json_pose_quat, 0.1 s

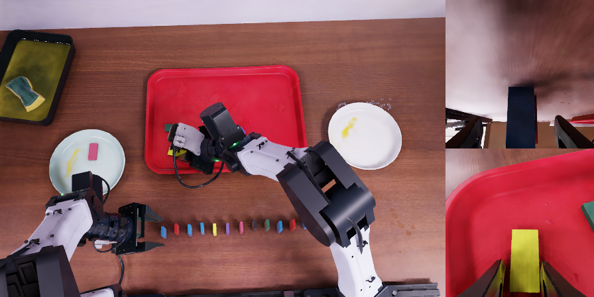R 363 116 16, 18 71 -68, 97 -24 0, 25. L 166 168 36, -1 -69 -73, 100 1 -2, 52. Camera 27 28 902, 36 -1 -93, -4 -100 0
{"right": {"position": [0.363, 0.116, 0.016], "rotation": [0.246, -0.721, -0.566, -0.316], "gripper": 0.025}, "left": {"position": [0.166, 0.168, 0.036], "rotation": [0.256, 0.650, 0.664, -0.266], "gripper": 0.052}}

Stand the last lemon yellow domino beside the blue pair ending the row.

{"right": {"position": [0.364, 0.114, 0.017], "rotation": [0.242, -0.724, -0.564, -0.316], "gripper": 0.012}, "left": {"position": [0.170, 0.172, 0.044], "rotation": [0.277, 0.655, 0.662, -0.237], "gripper": 0.054}}
